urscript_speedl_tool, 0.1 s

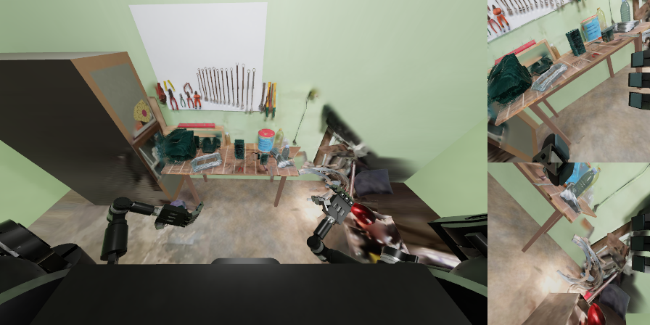R 483 755 484, -19 77 61, -98 -9 -19, 114, tips -112 -40 144, -161 -173 131, -137 -196 131, -110 -214 122. L -403 785 432, -28 34 90, 96 4 28, 114, tips -112 41 144, -161 174 130, -136 196 129, -109 215 122. Base. Camera 991, -1 68 73, 100 1 0

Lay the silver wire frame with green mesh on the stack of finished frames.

speedl(in_tool([0.000, 0.000, 0.000, 0.00, 0.00, 0.00]), a=5) # right
rq_move(0) # right
set_thumb([0.000, 0.000, 0.000]) # right
set_index([0.000, 0.000, 0.000]) # right
set_middle([0.000, 0.000, 0.000]) # right
set_ring([0.000, 0.000, 0.000]) # right
speedl(in_tool([0.000, 0.000, 0.000, 0.00, 0.00, 0.00]), a=5) # left
rq_move(0) # left
set_thumb([0.000, 0.000, 0.000]) # left
set_index([0.000, 0.000, 0.000]) # left
set_middle([0.000, 0.000, 0.000]) # left
set_ring([0.000, 0.000, 0.000]) # left
set_base([0.044, -0.015, -0.02])
